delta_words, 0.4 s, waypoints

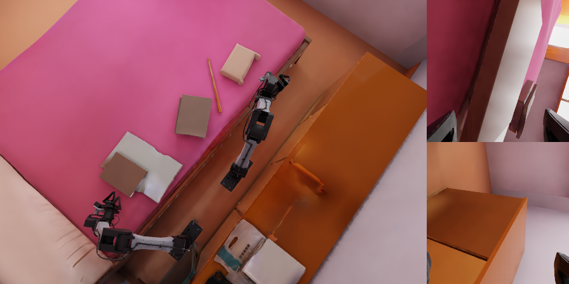R 404 1292 591, 71 44 56, 34 -90 27, 98. L -582 1452 -54, 9 45 89, -9 -88 46, 67. Camera 1728, 0 98 19, 100 0 0

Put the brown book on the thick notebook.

R up 1 tipaway 0 open 1 L down 11 near 1 tipaway 10 cw 2 tipleft 6 open 1
